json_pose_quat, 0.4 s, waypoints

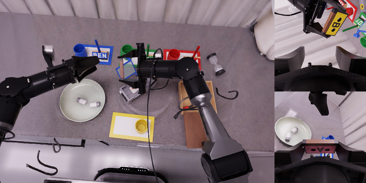R 435 36 225, 19 89 -42, 83 9 55, 72. L 412 119 287, 54 -81 -21, 13 33 -93, 61. Camera 152 -26 762, 35 1 -94, 5 -100 1
{"right": {"position": [0.435, 0.036, 0.225], "rotation": [0.185, -0.448, -0.715, -0.504], "gripper": 0.072}, "left": {"position": [0.412, 0.119, 0.287], "rotation": [0.270, -0.114, 0.770, -0.567], "gripper": 0.061}}

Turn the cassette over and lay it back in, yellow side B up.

{"right": {"position": [0.435, 0.048, 0.257], "rotation": [0.304, -0.544, -0.571, -0.535], "gripper": 0.032}, "left": {"rotation": [0.271, -0.113, 0.770, -0.567], "gripper": 0.060}}
